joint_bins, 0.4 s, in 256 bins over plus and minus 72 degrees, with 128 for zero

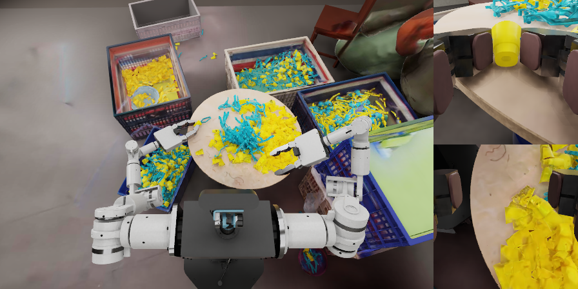R joints 143 -61 79 81 -99 118 -63, 387 -286 173, -5 64 -76, 100 8 0, 101. L joints -110 -91 77 -66 -76 64 89, 740 180 21, 60 -79 -17, -80 -60 0, 28. Camera -102 27 1354, 46 1 -89, 0 -100 -1

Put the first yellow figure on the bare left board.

128 128 128 128 128 128 128 255 128 128 128 128 128 127 128 145
